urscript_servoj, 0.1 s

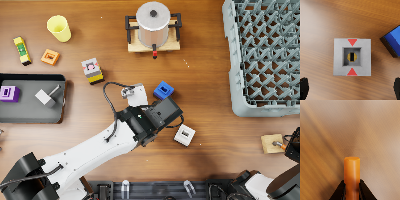R joints -51 83 41 -45 13 72, 115 -446 45, -14 -18 -97, -83 55 2, 15. L joints -52 86 59 -51 -29 -66, 239 62 131, 49 14 -86, 27 -96 0, 91. Camera 33 24 898, 30 0 -95, -1 -100 -1
servoj([-0.8836, 1.4470, 0.7201, -0.7807, 0.2337, 1.2613]) # right
rq_move(214) # right
servoj([-0.9085, 1.5054, 1.0372, -0.8968, -0.5065, -1.1580]) # left
rq_move(6) # left

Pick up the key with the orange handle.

servoj([-0.8783, 1.4514, 0.7243, -0.8518, 0.2608, 1.6549]) # right
rq_move(255) # right
rq_move(3) # left
